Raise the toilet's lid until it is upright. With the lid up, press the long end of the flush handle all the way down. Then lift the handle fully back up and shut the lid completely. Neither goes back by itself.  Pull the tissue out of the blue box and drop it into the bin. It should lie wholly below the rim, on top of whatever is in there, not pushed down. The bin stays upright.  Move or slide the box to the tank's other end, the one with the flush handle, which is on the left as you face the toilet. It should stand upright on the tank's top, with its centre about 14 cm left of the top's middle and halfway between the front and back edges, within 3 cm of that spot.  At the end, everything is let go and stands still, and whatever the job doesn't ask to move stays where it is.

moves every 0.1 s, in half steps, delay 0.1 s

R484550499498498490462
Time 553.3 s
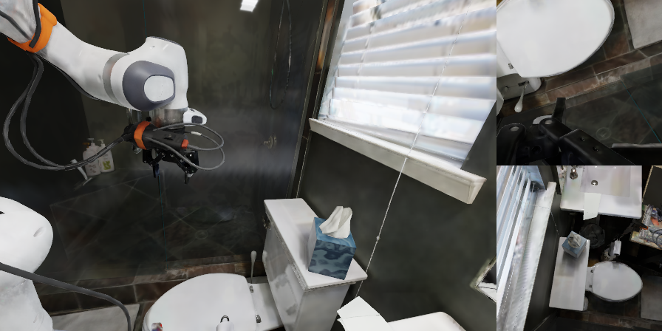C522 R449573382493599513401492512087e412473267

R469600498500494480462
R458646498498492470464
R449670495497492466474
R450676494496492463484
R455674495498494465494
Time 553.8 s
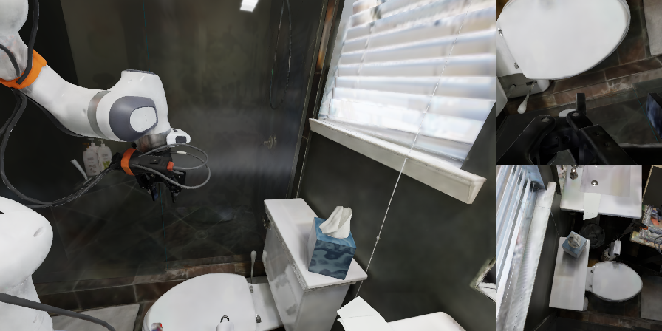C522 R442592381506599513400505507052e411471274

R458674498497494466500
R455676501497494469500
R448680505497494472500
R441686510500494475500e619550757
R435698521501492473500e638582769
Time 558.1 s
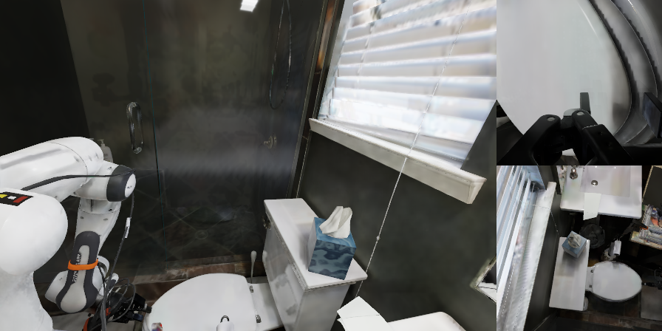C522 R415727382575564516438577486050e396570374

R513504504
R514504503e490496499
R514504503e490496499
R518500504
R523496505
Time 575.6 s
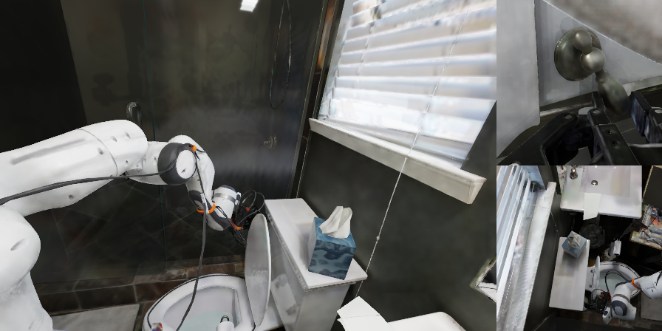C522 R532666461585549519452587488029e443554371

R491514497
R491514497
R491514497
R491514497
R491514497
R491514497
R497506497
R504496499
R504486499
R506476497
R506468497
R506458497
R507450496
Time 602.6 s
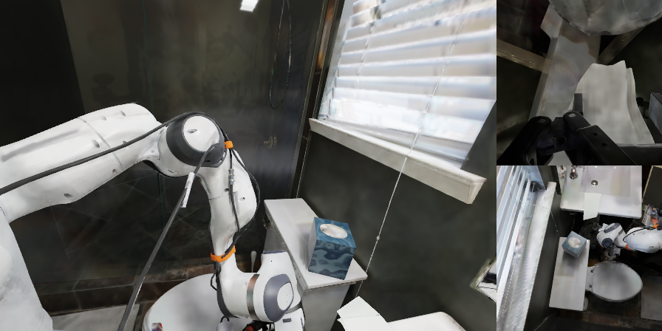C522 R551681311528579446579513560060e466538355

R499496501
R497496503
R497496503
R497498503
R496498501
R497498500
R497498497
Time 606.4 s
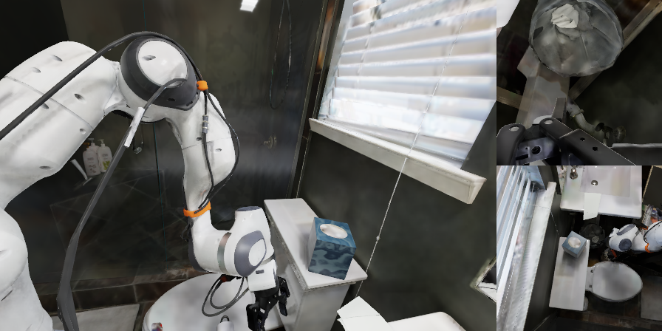C522 R531657339529591472571499570087e453505349

R519318524543512511500
R523314519541514509500
R524318521541514509500
R522324524541514509500
R532346525543520511500
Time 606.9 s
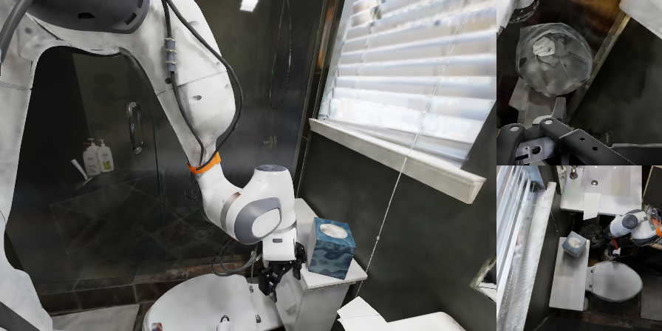C522 R536626345523597494578485560087e448481321

R541366523543526513500
R553400520541538518500
R563426521539548521500
R575450523539554523500
R582466524540558525500
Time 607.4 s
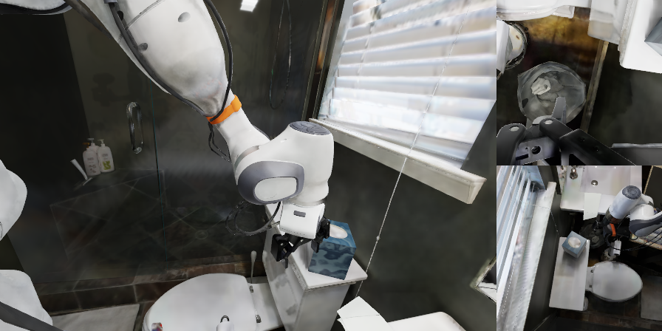C522 R542601348515598516593481533087e440474309

R591474527540562528500
R600482526540566528500
R605486529539566529500
R608490529539566529500
R611500529530550521500
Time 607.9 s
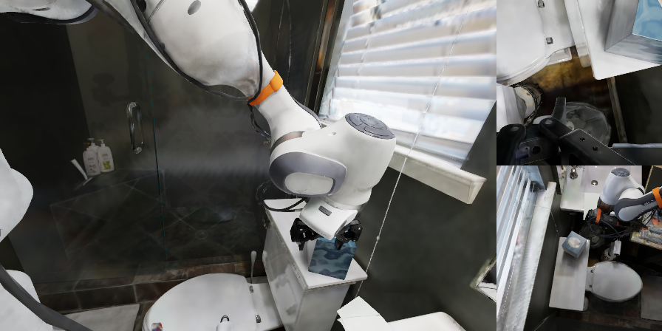C522 R553595350509594532600492496087e445476309

R612508528520532514500
R588514524511518508500e568546530
R565516521509510505500e553538526
R546516516506508503500
R537512513504506501500
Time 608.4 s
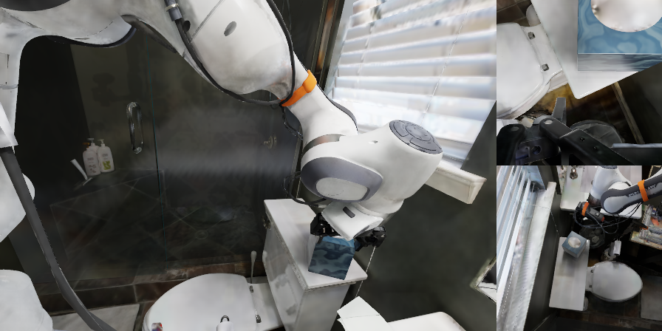C522 R564594352508592539598500480087e453481311

R531508511504506501500
R530506509506506500500
R524508507504504501500
R518508504
R511506503
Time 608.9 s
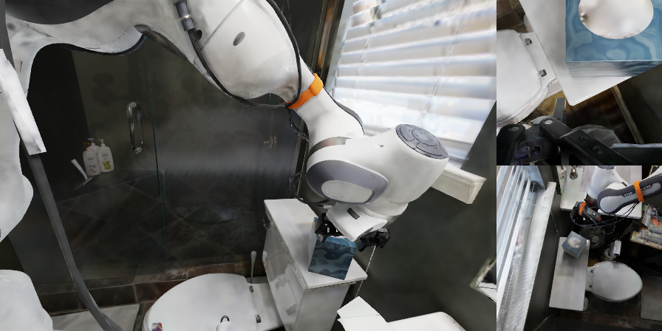C522 R567595353508591541597501477087e456483312

R504502501
hold
R496496499
R496496499
R496496499
R496496499
R496496499
R496496499
R496496499
R496496499
R496498499
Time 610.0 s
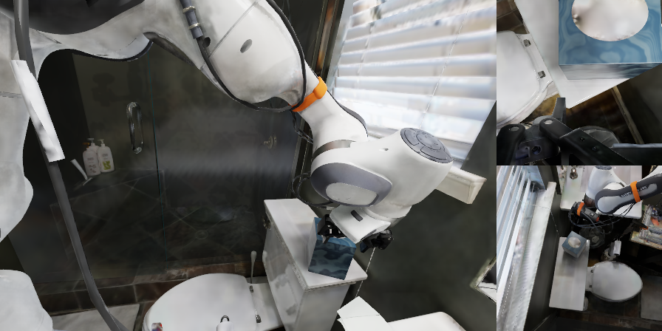C522 R568596354508591541597501477087e457484313

R496500499
R494500497
R494502497
R494502497
R497544500499500499460
R500584503500498497460
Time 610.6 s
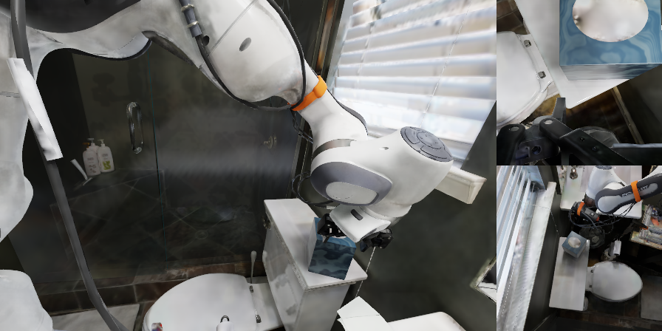C522 R568596354508591541597502477086e457484313

R504622507500498497460
R513648510499498496469
R521640515499500496479
R526622519499500496489
R532580533
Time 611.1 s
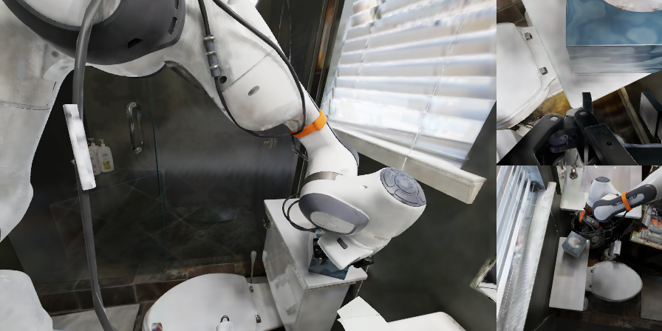C522 R565615355506591541598503479045e463489316

R540544547500500494500
R549518561500496492500
R552506573501494490500
R560506585500478483500
R564510592497464477500
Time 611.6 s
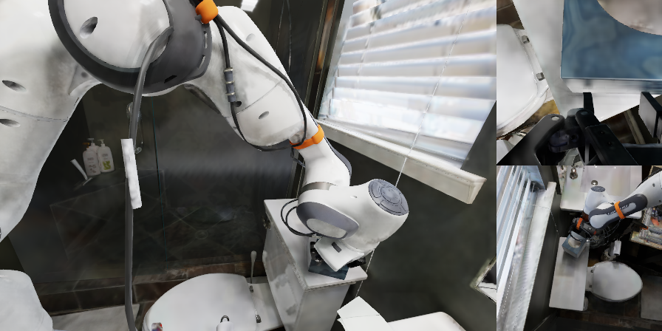C522 R567620363506591542599501483045e467495319

R566516602497450472500
R566520608498440468500
R557522616499442469500
R547524621499446472500
R528522627500464480500
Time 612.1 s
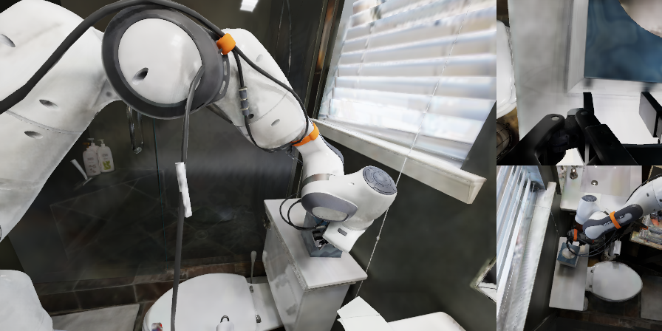C522 R573619381507590544598485514045e471501324

R511520633500478486500
R498518637500490492500
R493516637498496493500
R493516635
R493516635
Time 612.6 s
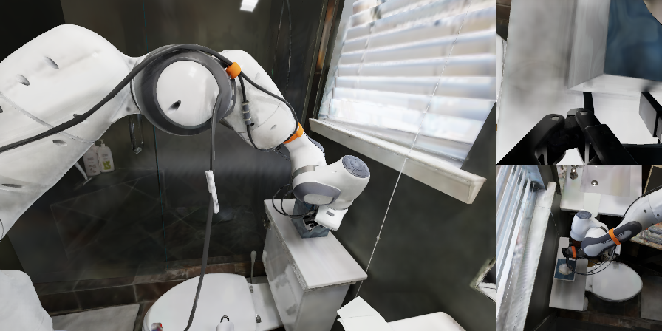C522 R570620404505589545594480528045e471507332

R494518633499506496500
R497518633499506496500
R502518610499506496500
R510520588499506496500
R515520568499508496500
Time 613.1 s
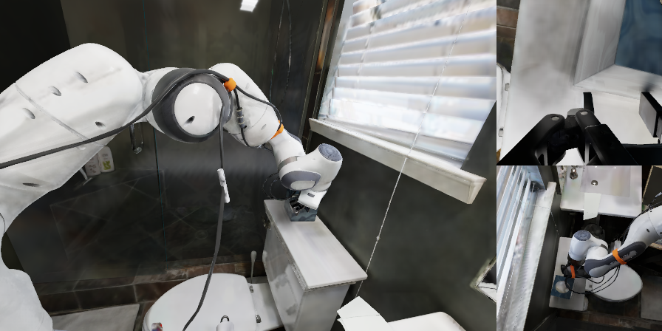C522 R563620427505589545593480530045e469512341

R518518559499508496500
R521516542499508496500
R522516529499506496500
R523514519500506497500
R524514512500506497500
